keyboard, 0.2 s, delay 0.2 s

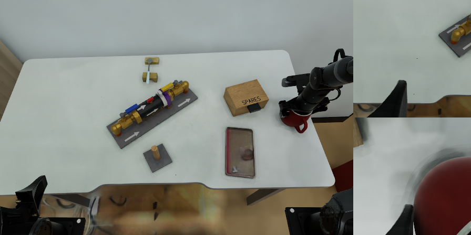R 397 680 388, 8 99 10, 99 -9 8, 91. L -309 388 83, -4 65 76, 100 2 3, 100. Camera 728, -3 87 48, 100 3 0

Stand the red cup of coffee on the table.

R> x41
